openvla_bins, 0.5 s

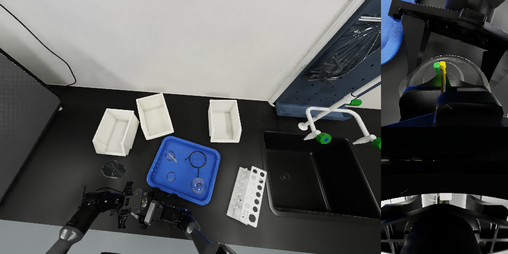R -239 341 628, -96 -22 15, -27 86 -44, 75. L -236 335 625, 32 47 82, 3 86 -51, 3. Camera 776, 1 -45 -89

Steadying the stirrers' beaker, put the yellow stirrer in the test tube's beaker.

126 128 128 130 127 127 214 129 98 88 145 116 99 0
